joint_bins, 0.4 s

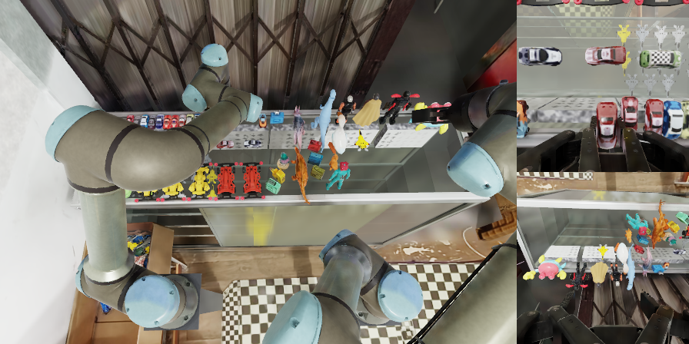R joints 45 -126 110 -96 -71 -41, 379 -368 436, 48 0 -88, -1 100 -1, 87. L joints 66 -57 91 -125 -90 -23, 652 161 52, 0 0 -100, 1 100 0, 28. Camera -13 55 1033, 40 -2 -92, -2 -100 1

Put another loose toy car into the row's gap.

128 128 128 128 128 128 254 128 133 130 120 128 128 76
